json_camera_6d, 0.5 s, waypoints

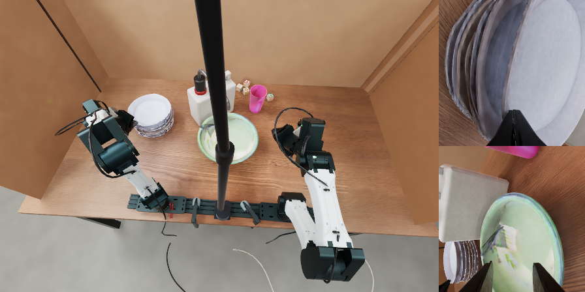R 216 -47 771, -31 -37 88, 54 69 48, 30. L -387 -108 930, 30 -18 94, 46 -84 -30, 3. Camera 878, 1 -49 -87
{"right": {"position": [0.216, -0.047, 0.771], "rotation": [0.781, -0.624, 0.013, 0.543, 0.689, 0.481], "gripper": 0.030}, "left": {"position": [-0.387, -0.108, 0.930], "rotation": [-0.838, -0.520, 0.167, 0.459, -0.836, -0.301], "gripper": 0.003}}

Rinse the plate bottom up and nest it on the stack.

{"right": {"position": [0.216, -0.047, 0.771], "rotation": [0.783, -0.622, 0.014, 0.538, 0.688, 0.486], "gripper": 0.030}, "left": {"position": [-0.392, -0.100, 0.938], "rotation": [-0.849, -0.500, 0.174, 0.438, -0.848, -0.297], "gripper": 0.000}}
